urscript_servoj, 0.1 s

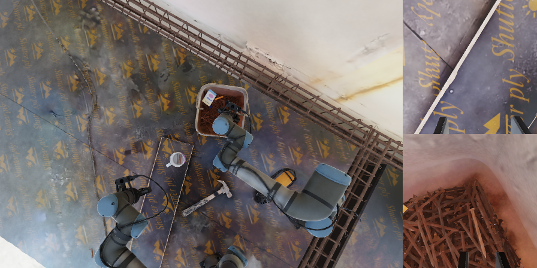R joints -66 -127 -79 -65 61 86, 746 -253 97, 18 -47 -87, -88 -47 7, 27. L joints -68 -111 -80 -87 85 35, 618 379 212, -7 -14 -99, -23 -96 15, 60. Camera 637 19 1281, 7 -4 -100, -51 -86 0
servoj([-1.1437, -2.2145, -1.3855, -1.1365, 1.0721, 1.4948]) # right
rq_move(175) # right
servoj([-1.1922, -1.9321, -1.3959, -1.5108, 1.4868, 0.6143]) # left
rq_move(81) # left

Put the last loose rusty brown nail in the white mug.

servoj([-1.1455, -2.2173, -1.3848, -1.1357, 1.0722, 1.4953]) # right
rq_move(173) # right
